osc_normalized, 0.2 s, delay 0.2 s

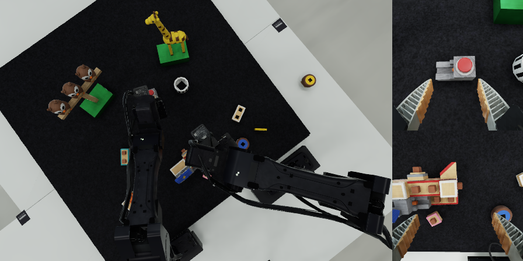R 240 -75 171, 18 5 -98, 5 -100 -4, 84. L 514 8 86, 65 -18 -74, -30 -95 -3, 50. Camera 294 -49 833, 5 -3 -100, -57 -82 0

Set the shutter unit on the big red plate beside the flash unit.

[0.000, 0.000, 0.000, 0.000, 0.000, 0.000, -0.85, 0.009, -0.014, -0.018, -0.010, -0.001, 0.005, -0.12]
